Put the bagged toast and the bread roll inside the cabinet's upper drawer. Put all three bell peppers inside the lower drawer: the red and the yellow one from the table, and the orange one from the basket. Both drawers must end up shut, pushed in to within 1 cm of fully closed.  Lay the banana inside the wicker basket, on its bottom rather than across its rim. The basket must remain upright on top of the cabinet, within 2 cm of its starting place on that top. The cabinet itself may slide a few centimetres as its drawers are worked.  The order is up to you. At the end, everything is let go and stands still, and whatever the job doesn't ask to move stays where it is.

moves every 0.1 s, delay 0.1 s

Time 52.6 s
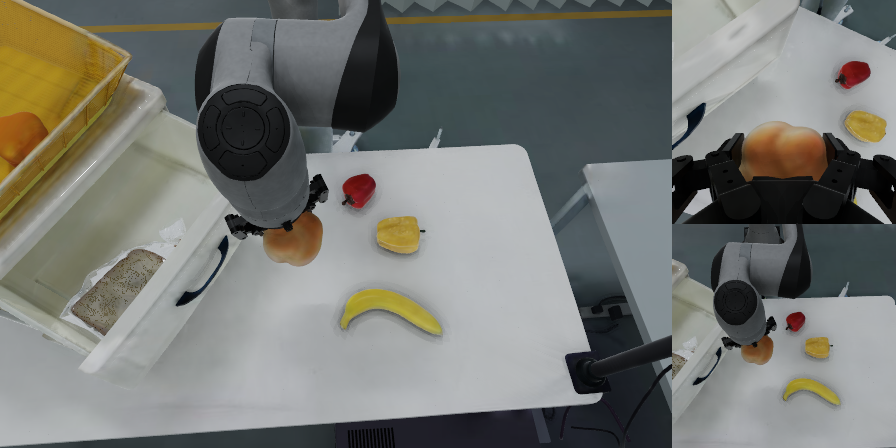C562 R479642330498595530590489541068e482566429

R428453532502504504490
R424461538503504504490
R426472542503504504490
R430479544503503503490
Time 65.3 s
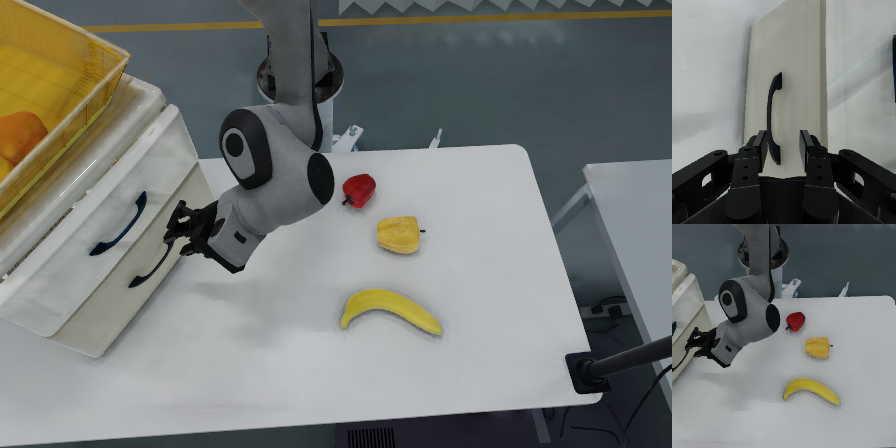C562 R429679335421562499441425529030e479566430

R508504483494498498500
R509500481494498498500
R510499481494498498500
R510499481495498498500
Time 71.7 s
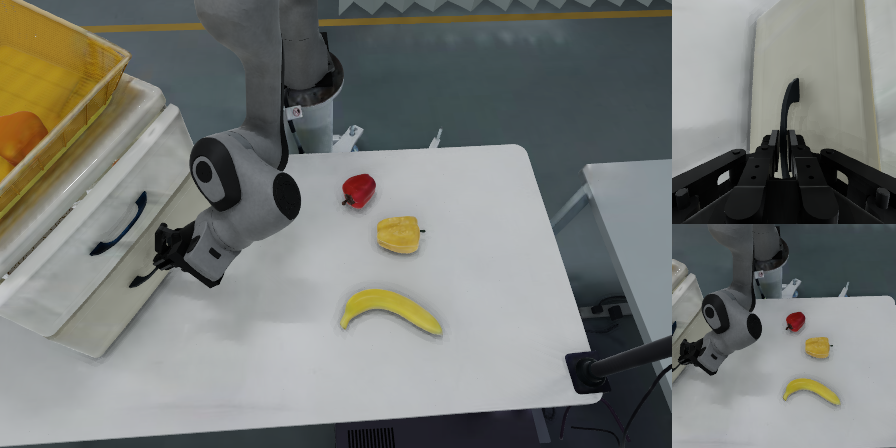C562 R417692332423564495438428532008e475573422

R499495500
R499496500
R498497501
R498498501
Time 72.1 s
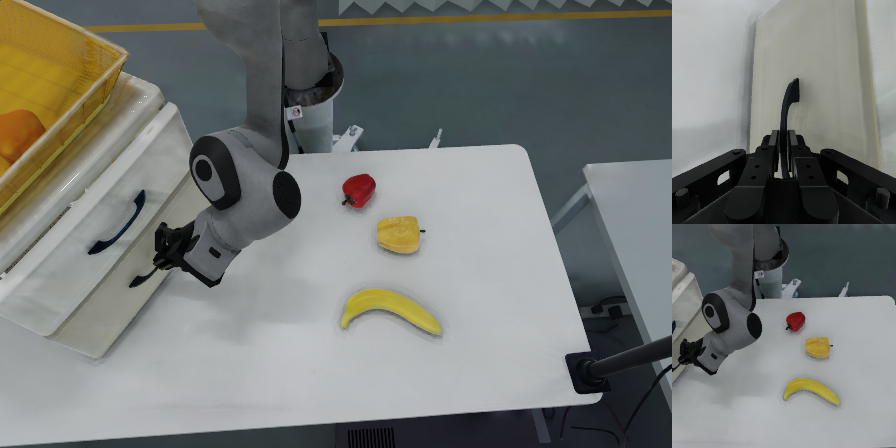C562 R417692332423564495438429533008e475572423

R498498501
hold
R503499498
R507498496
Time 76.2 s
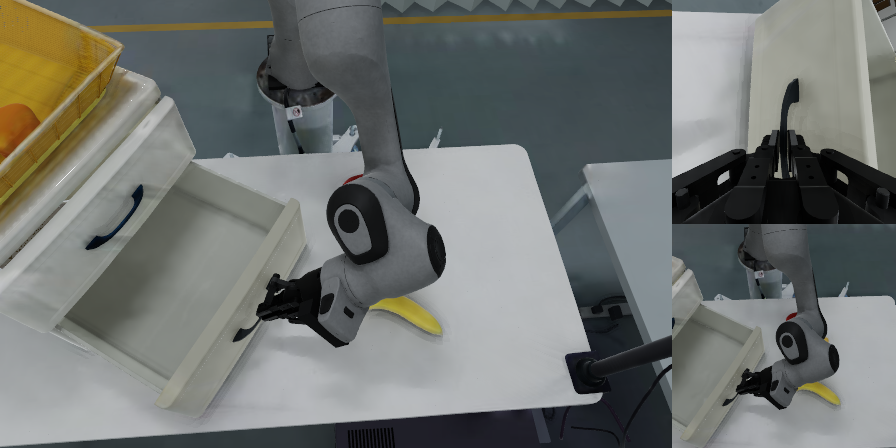C562 R469687306423563494438428532008e494589412

R501518494501501500516
R501518495501501500516
R499515497501502500506
R497514500
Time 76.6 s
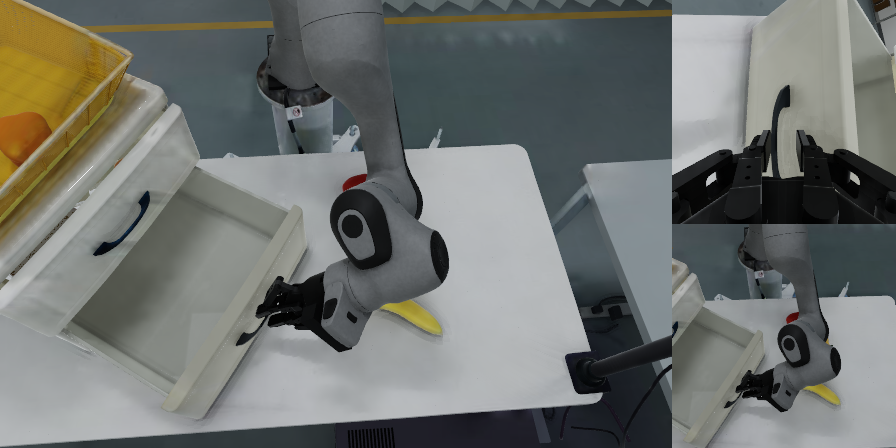C562 R470688304423563494439428532024e494591411

R498517503
R498518504
R499514504
R501508502
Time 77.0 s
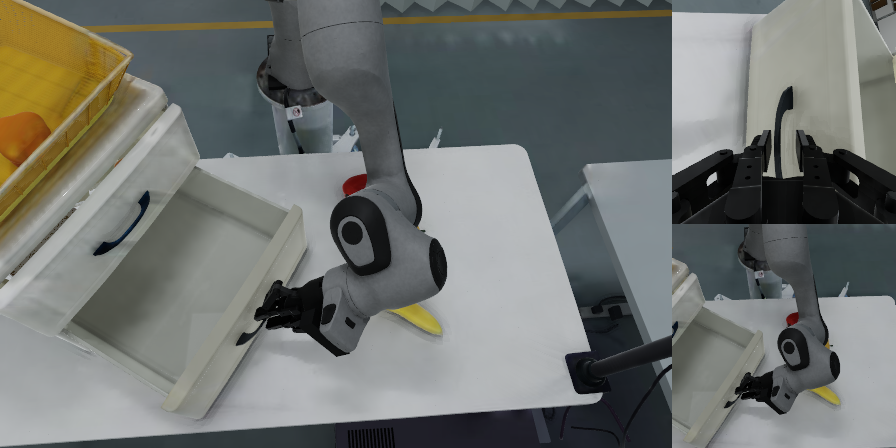C562 R469691304422562495440427531024e494594410

R502502501
R503498500
R502498500
R501498500
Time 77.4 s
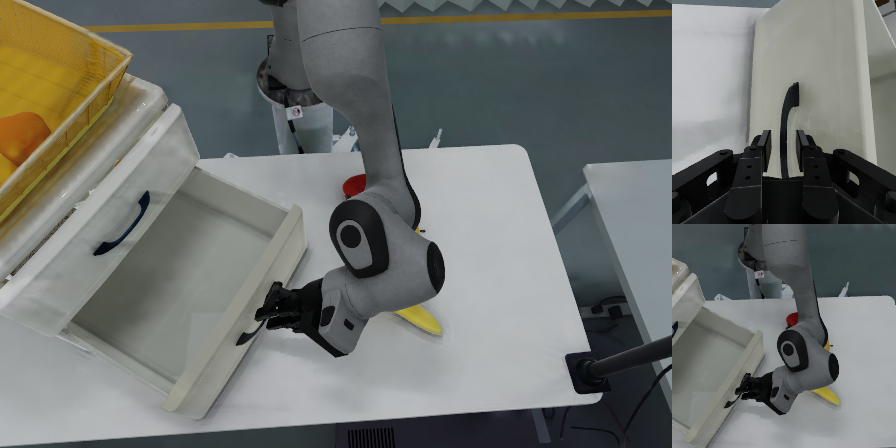C562 R469692305422563496439427531024e494595410

hold
hold
R500499502
R500499502
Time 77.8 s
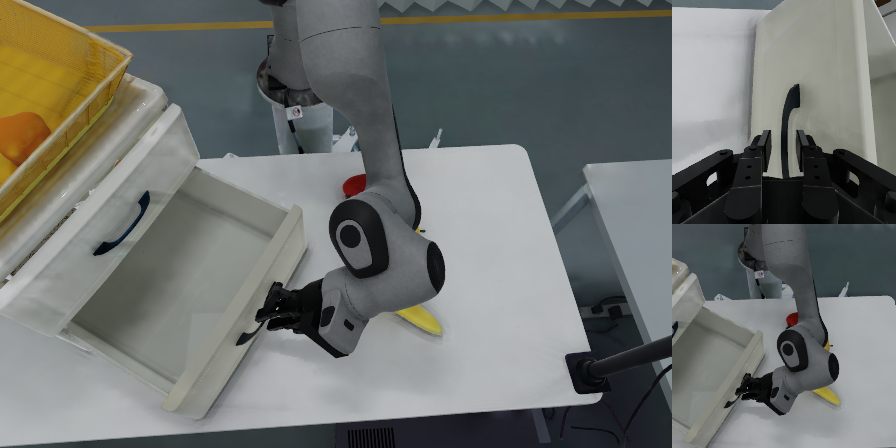C562 R469692304423563496439428532024e494595410

R500499503
R500500503
R500500503
R500501503
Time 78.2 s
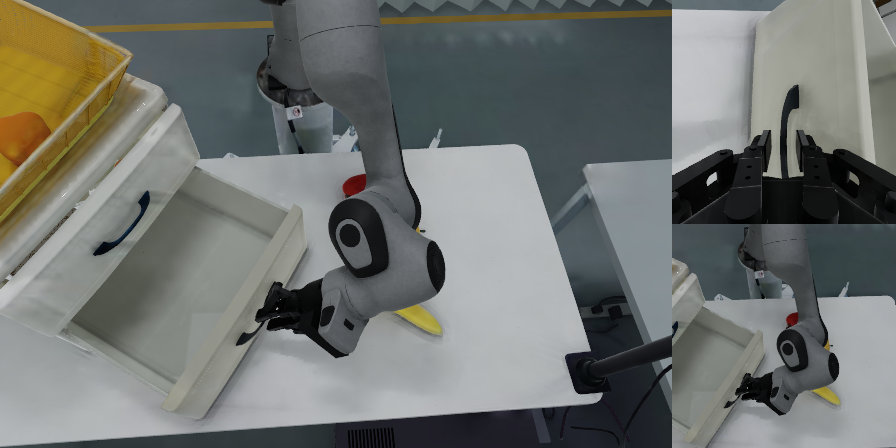C562 R469692304423564495439428532024e494594410

R500500502
hold
hold
hold
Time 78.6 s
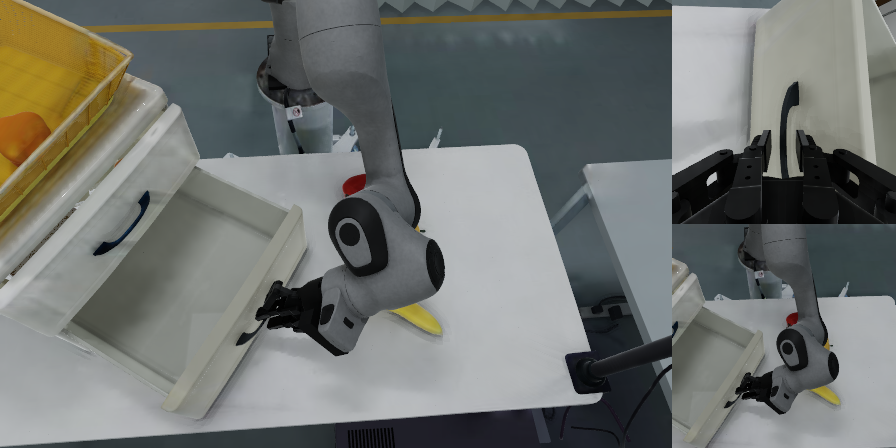C562 R469692305423564496439428532024e494594410

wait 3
R508494501
R516488502
R534482510497507496540
R549478519495514492540
R562480532492524488540
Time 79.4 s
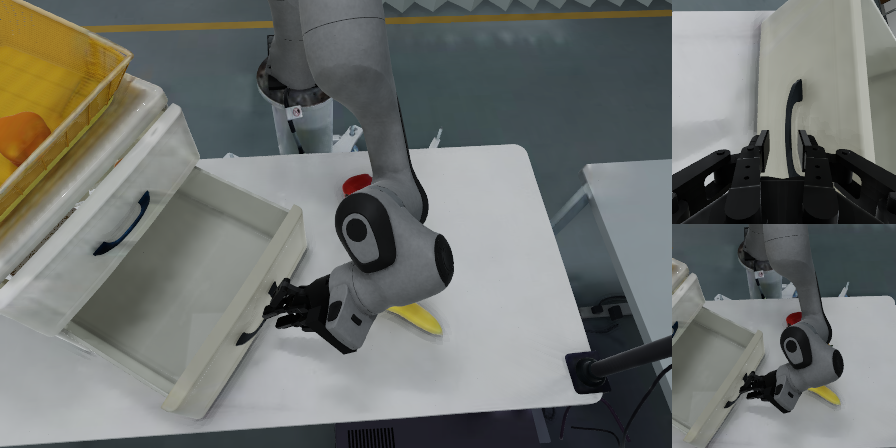C562 R475690306425566496437431535031e495592411

R569483539489530485540
R570490545486534485540
R568496549484535486532
R564502555483535489523
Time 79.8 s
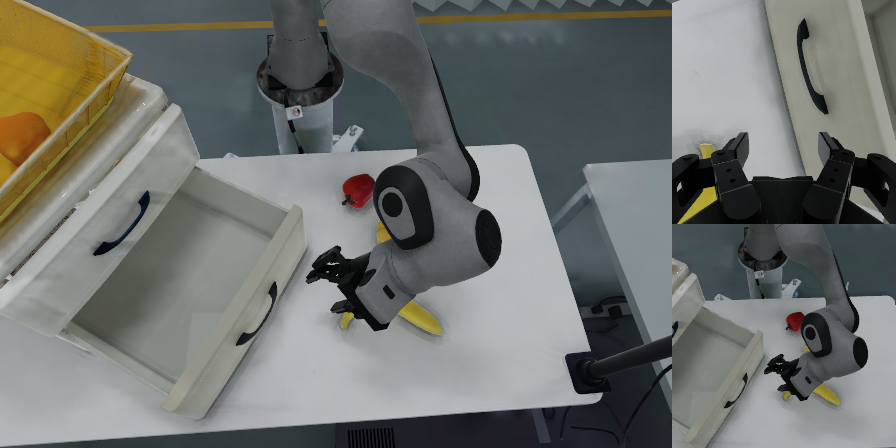C562 R497686316439579506440449562066e498586415

R562505559482534491514
R562506559480533493505
R562506559479532495500
R560505558478531497500
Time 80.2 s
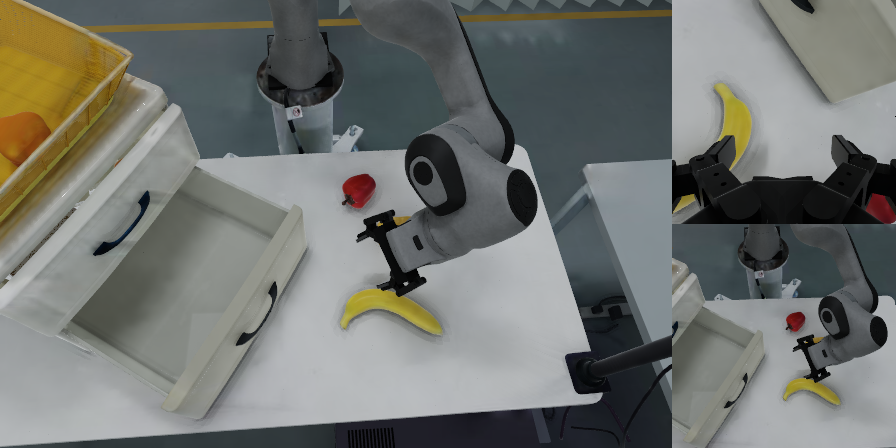C562 R518688332451587510463469587085e501579422

R558504557479530499500
R549503549481526501500
R542502542484522502500
R529501529488517502500
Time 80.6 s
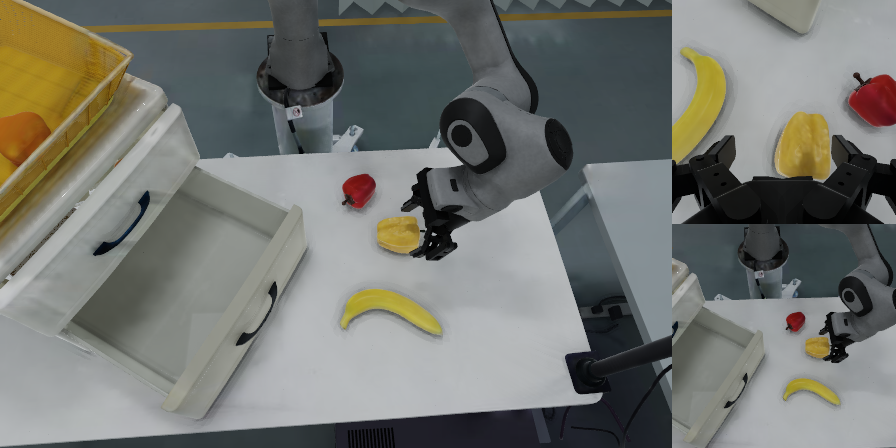C562 R537689349454589505490489599085e506573430

R519501519491513501500
R508501508494508500500
R501501502497505500500
R498501499
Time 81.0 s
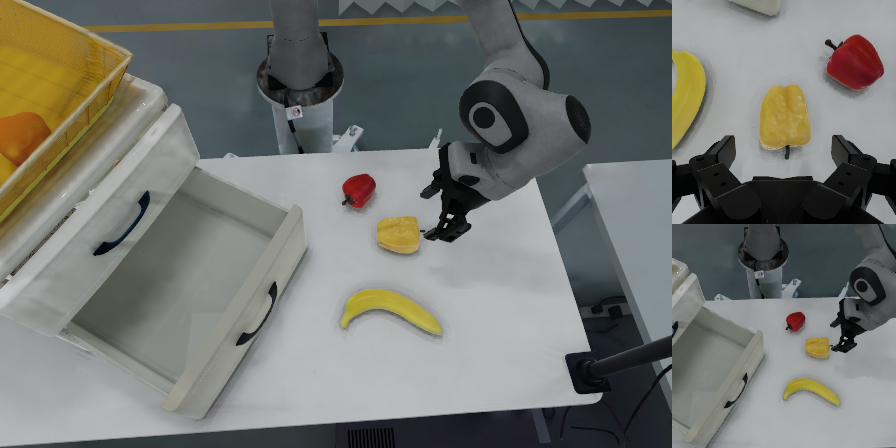C562 R544690356453588502503499600085e509571434

R498500498
R499500498
R500500498
hold
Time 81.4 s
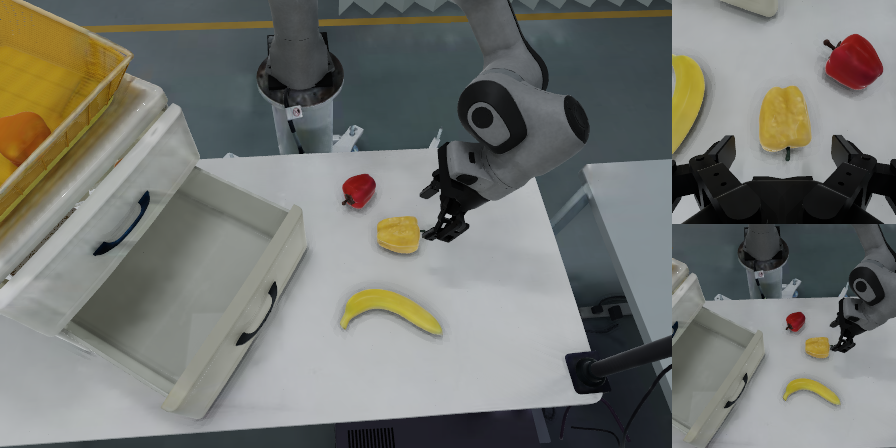C562 R544690355453588503504499600085e509571434

hold
hold
hold
hold
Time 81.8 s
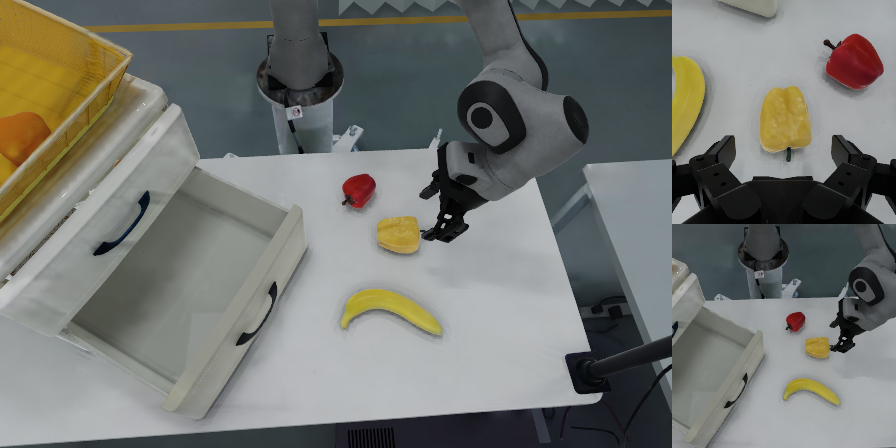C562 R544690355453588503505500600085e509571434

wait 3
R497508499
R494517500
R488530501500499500500
R483541503
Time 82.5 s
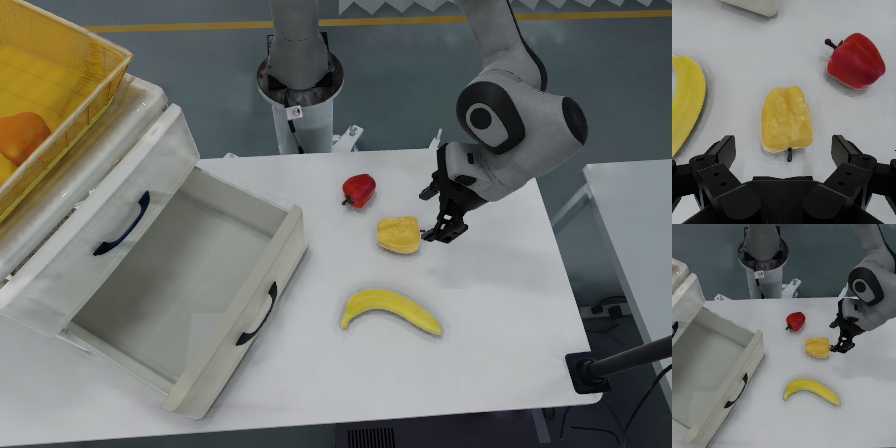C562 R543691355453588502505500600085e509571434

R480545504
R479544503
R481538501
R483531499
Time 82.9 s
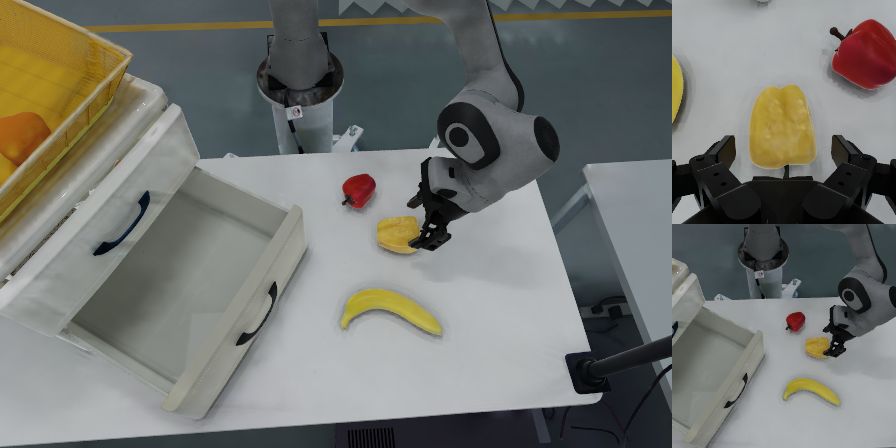C562 R539702357454589504505498600085e510574431

R486524498
R488520497
R491514497
R494510497
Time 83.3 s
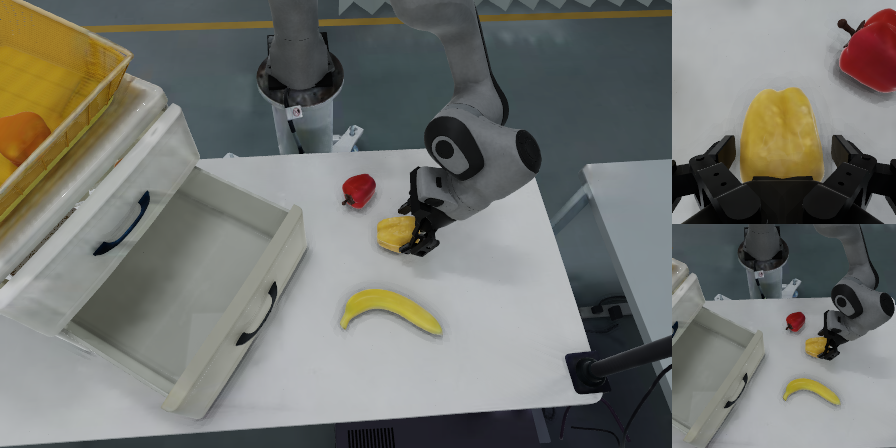C562 R535709357454589504505498600085e510576429

R495507498
R496505498
R496505498498498501460
R496505498498498501460
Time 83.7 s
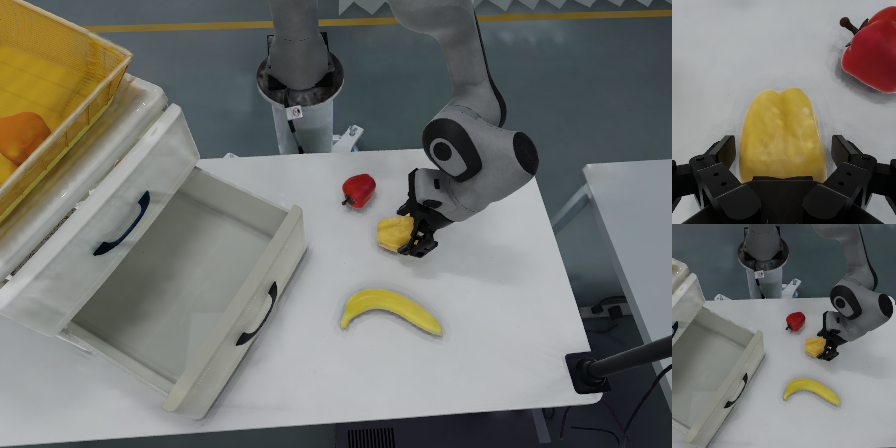C562 R535709356454589503505499600083e510576429

R497505499499499501460
R498504500500499501460
R499504501500500500460
R499504501501500500460
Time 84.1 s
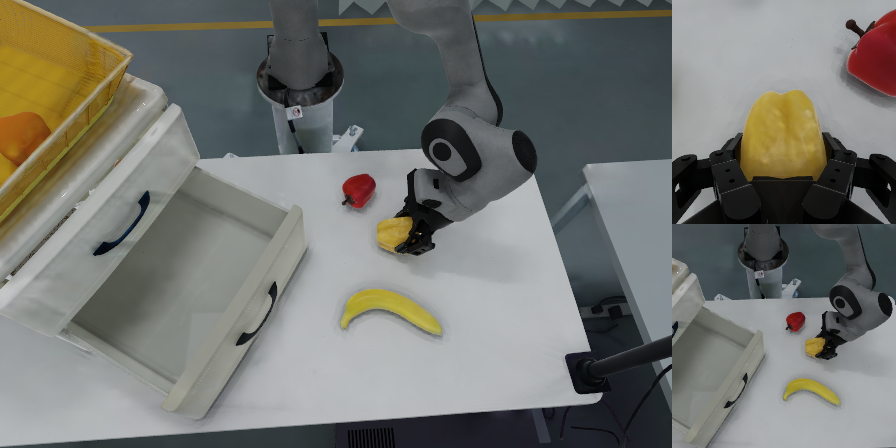C562 R534710356453588501503500600064e510576429

R499504501501500500460
R499504501501500500460
R499504501
R499504501
R499504501
R499504501
R499504502
R499504502
R499504501
R499504502
R499504501
R499504502
R499504502
R499504502
R499504502
R499504502
R499504502
R499504502
R499504502
R501494501
R503483501
R498466497501501501490
R493449493
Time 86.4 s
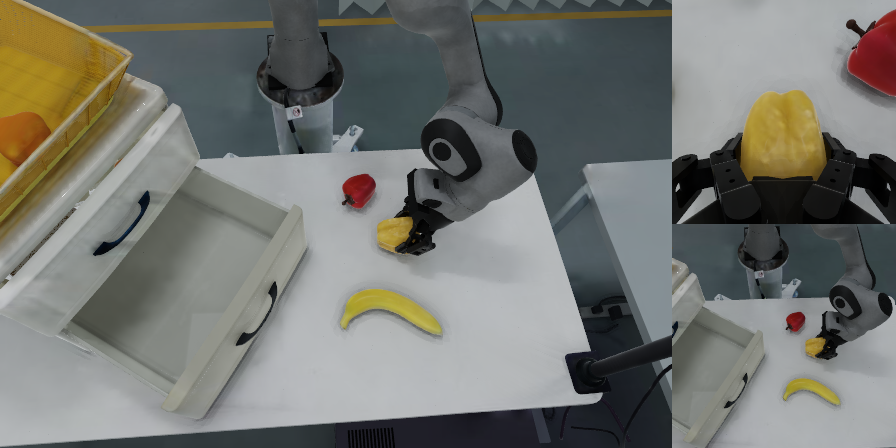C562 R534709356454589501503500600063e509576429

R477435485501502503490
R463429479502502503490
R448430474503503503490
R439434471503503503490
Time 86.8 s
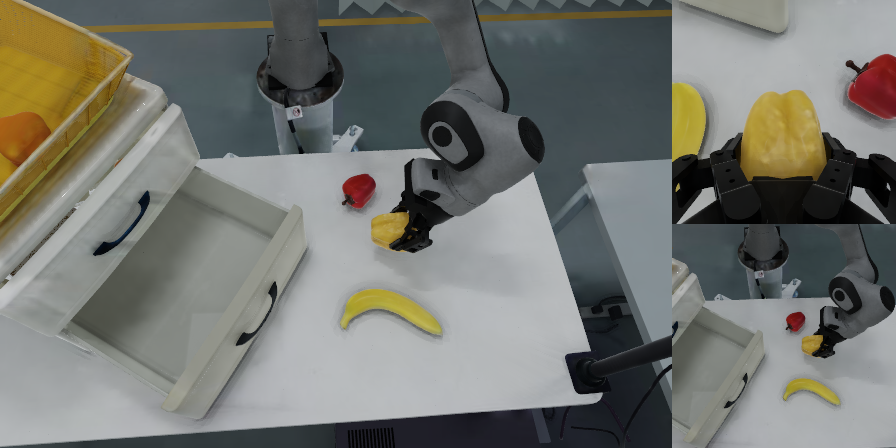C562 R528695350451587501506502600063e505571432

R434441469504502503490
R433446468504502503490
R433452467504501504490
R433455466504501504490
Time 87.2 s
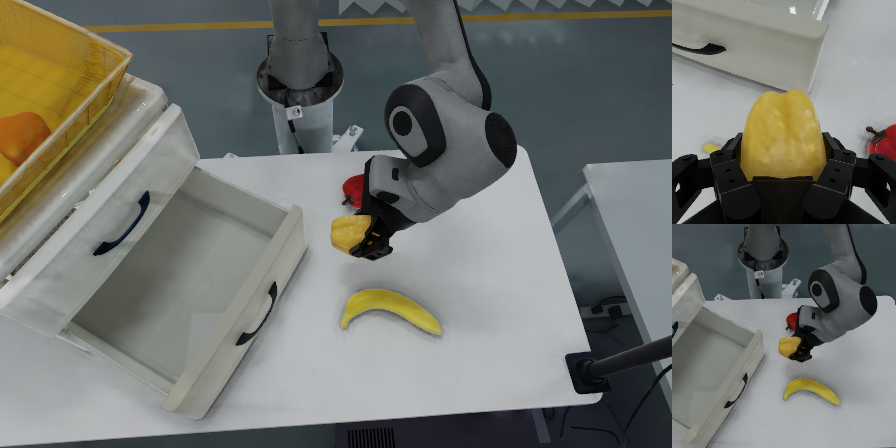C562 R507679339449586503511503599063e497566434

R432459466504501504490
R431461465504501503490
R430465465504501503490
R429468464504501503490
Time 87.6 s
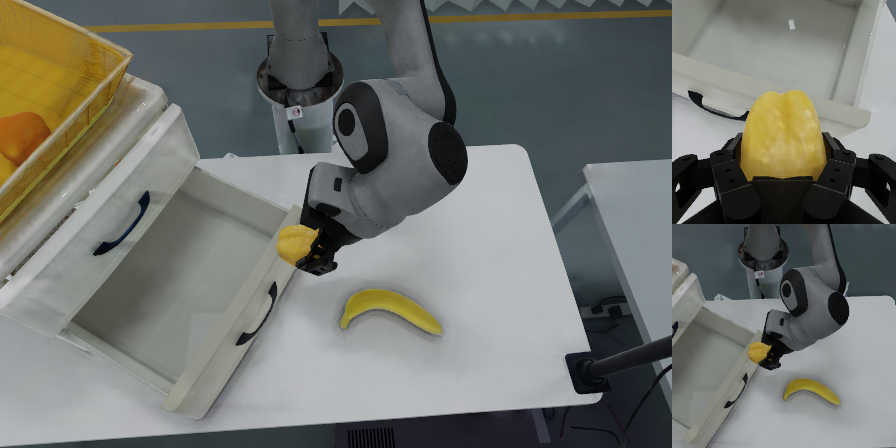C562 R484668328447585505514503599063e491566432

R427474465504501504490
R426478466504501504490
R424485470505501504490
R423489473505502504490
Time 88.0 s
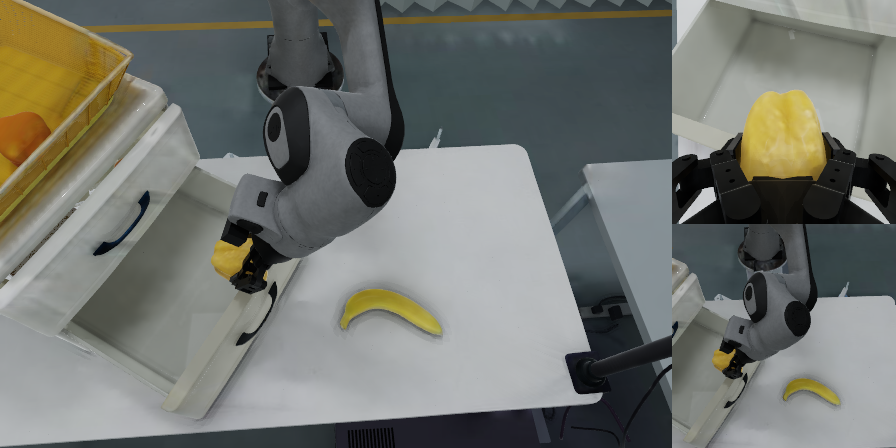C562 R459661319445583507516503599063e486568427

R425498477505502504490
R429505479504501505490
R441521484504500506490
R452535486504499507490
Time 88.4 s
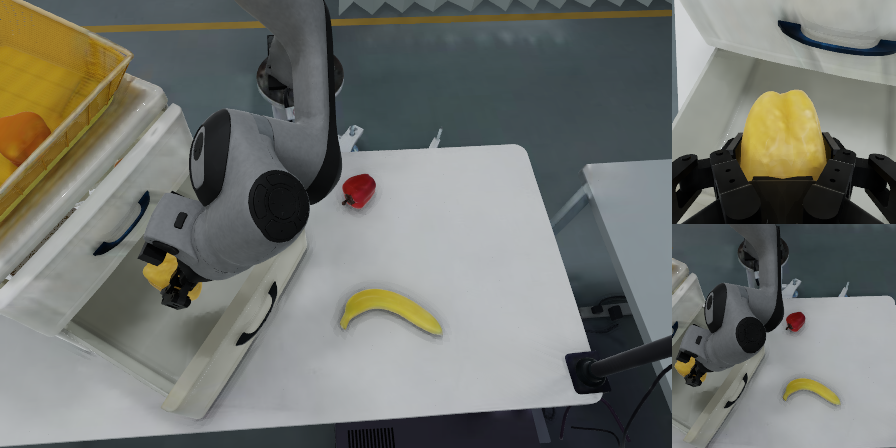C562 R435662315441580511521502598063e480574421

R464548490504498509490
R470555493504497510490
R471552495503498511490
R468546496502499511490
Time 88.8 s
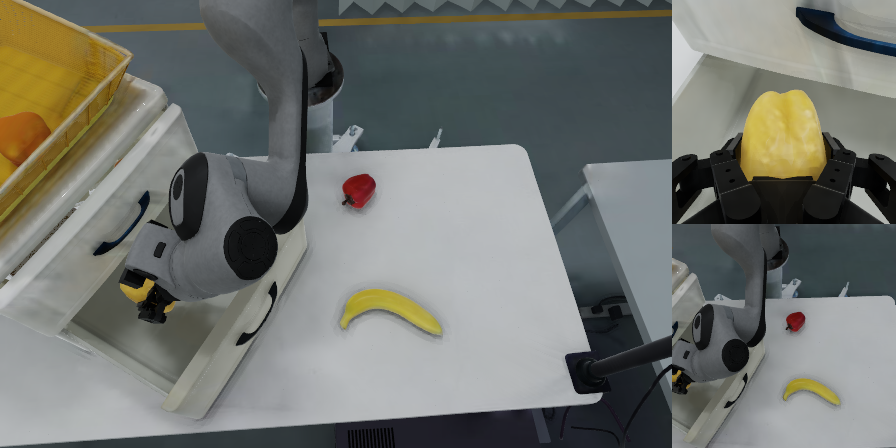C562 R421679315435575514520499598063e478582415

R462535498501499512490
R458527498501499512490
R460520497501499510490
R465515495500500509490
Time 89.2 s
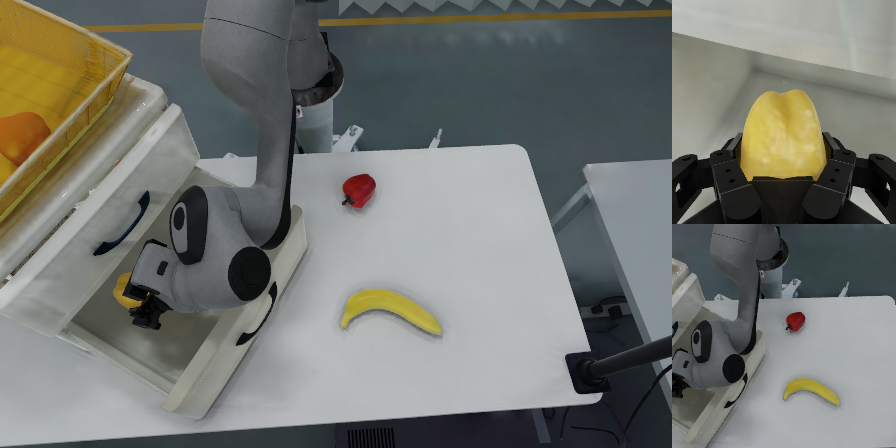C562 R410693317428567516519498598063e477591409

R469512493500500507490
R472511492499499505490
R476508491499499504490
R479506492499499503490
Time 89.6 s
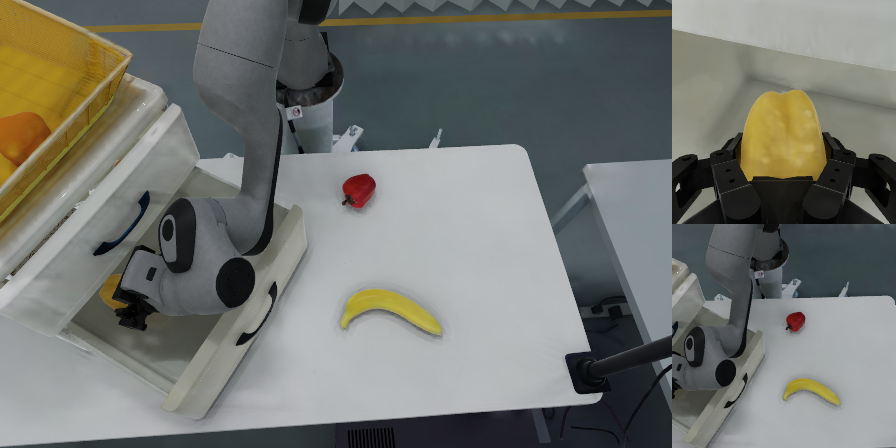C562 R400701319424563516520498598063e475597407

R486500491
R493495489
R497493489499499502517
R499493489499499502517
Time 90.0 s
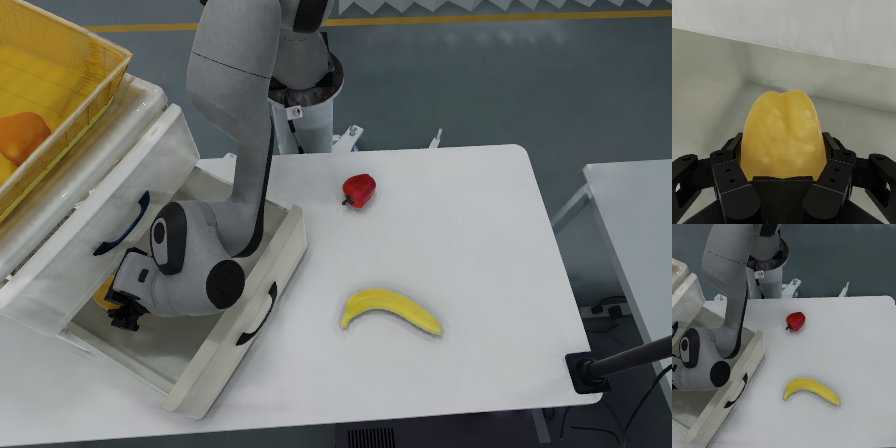C562 R396703320424563516520498598063e473599406

R499493490499499502517
R499493490499500502511
R499493491
R500494494
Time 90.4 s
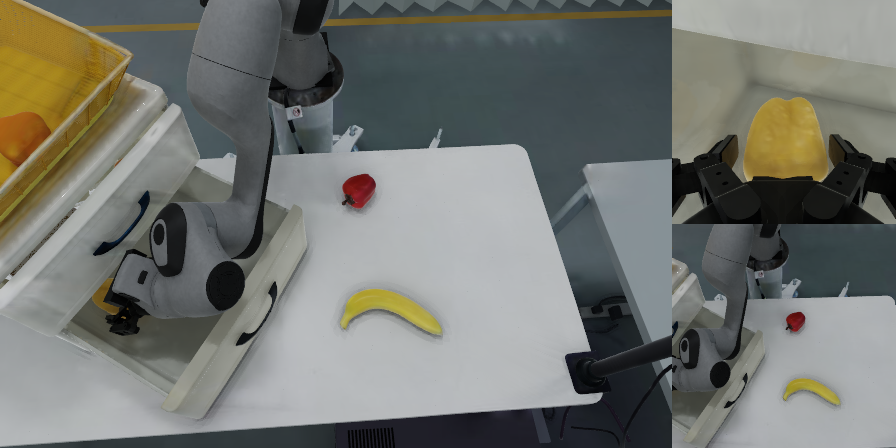C562 R396703318423562515519499598080e473600406

R501496498
R502498501
R502500503
R501500504
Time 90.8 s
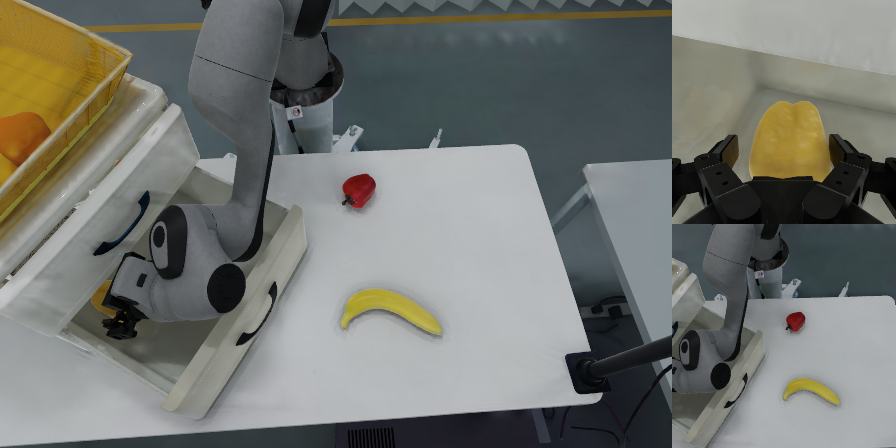C562 R396701316422561514518501598080e473601405

R501500504
R501500503
hold
hold
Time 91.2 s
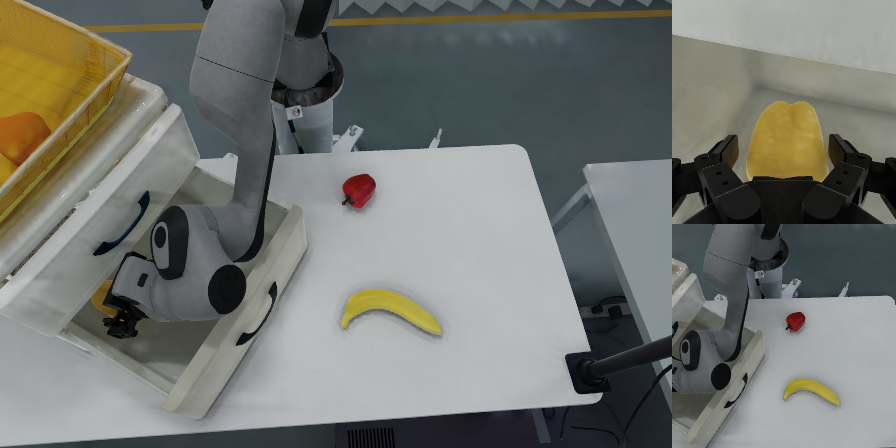C562 R396702317422561515519500598080e474601405

hold
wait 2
R508492498
R517486497
R532474494500499497500
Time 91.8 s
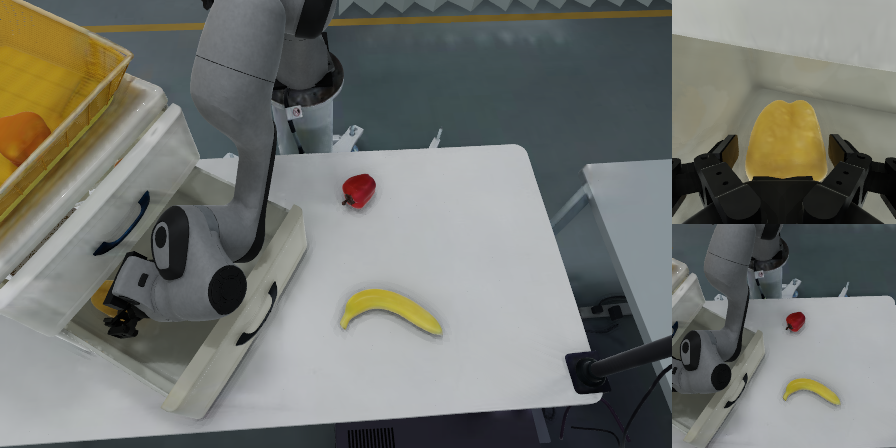C562 R397701317423561516520500598080e474600405

R545465493499499494500
R557452491498499489500
R565443492498500485500
R561431496498500484500
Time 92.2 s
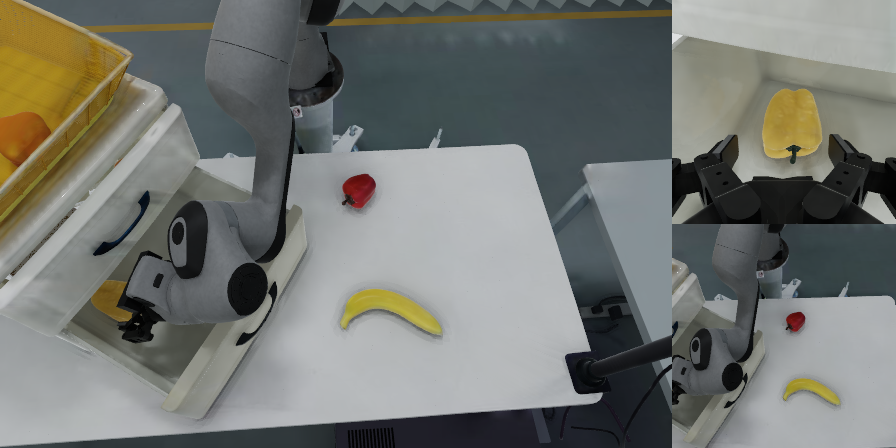C562 R409692312425565514520501598080e478595407

R553423499498499484500
R548423506498496485505
R545427512499493486505
R553443528500486488500
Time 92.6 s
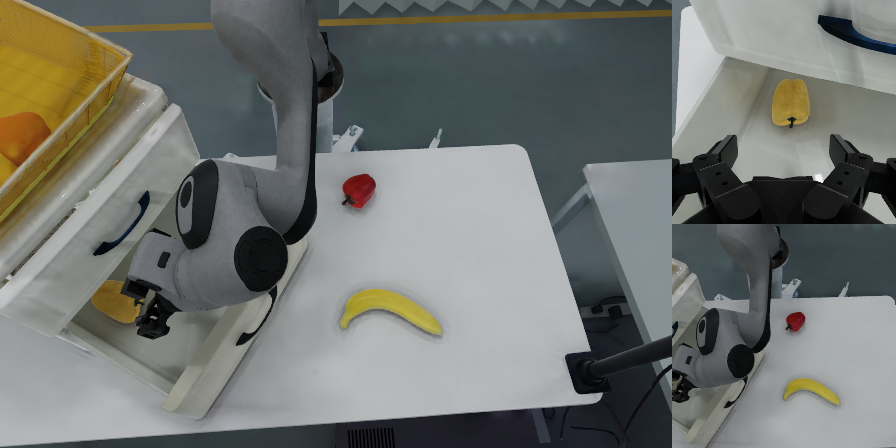C562 R426670309435575511518501598083e480583415

R562458541501480490500
R571479556501475492500
R575494565500472494500
R573508573500472496500
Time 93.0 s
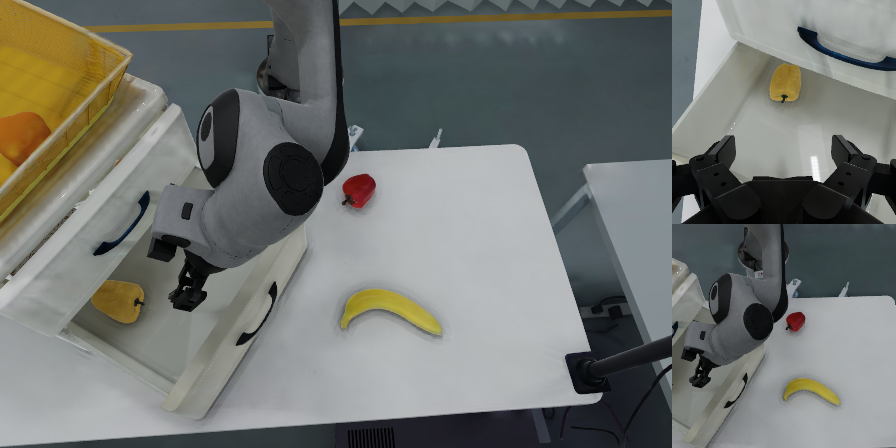C562 R444656315442582502502499600085e482568428

R570517577500472496500
R567524578499474496500
R564527577498475496500
R563528576497477496500
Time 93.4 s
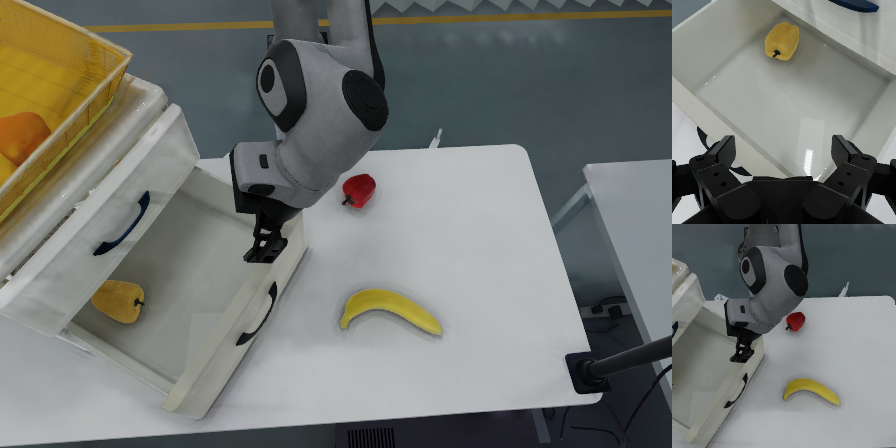C562 R465662333447584491477496597085e483556445

R562529575497478496500
R562529574497479496500
R562529572497479496500
R562529571497479496500
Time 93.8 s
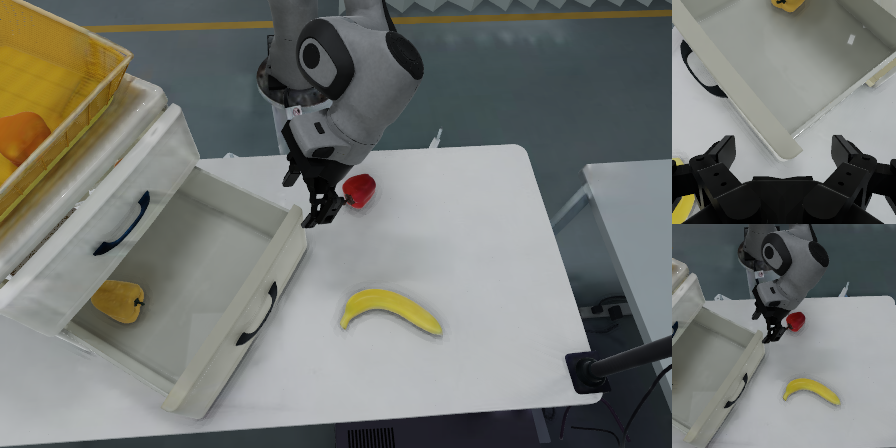C562 R484672353453586481457496590085e483551457

R562529570497479496500
R560529569498479496500
R559529567498480496500
R551525559498482497500
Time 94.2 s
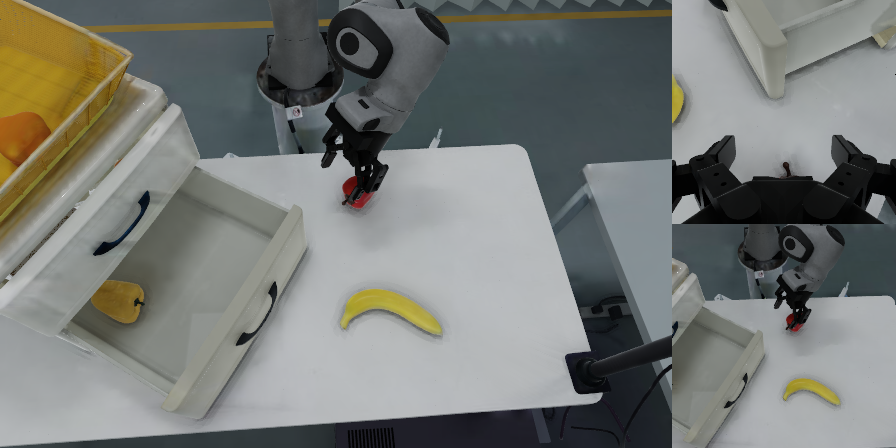C562 R503682371460588473440497580085e484549463

R544522552498484497500
R532516540498488497500
R524511530498490497500
R513506519498494497500
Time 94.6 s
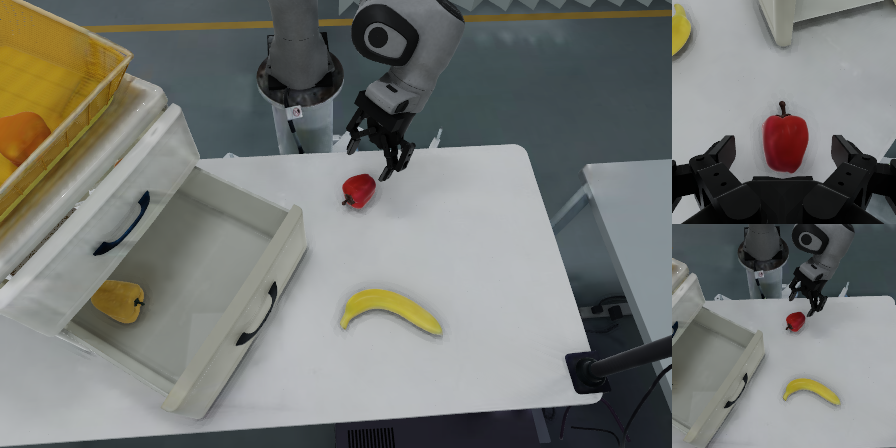C562 R517689385465588469429496570085e487549466

R507503512497496497500
R504501508497497497500
R503501508497497498500
R502501508498497498500
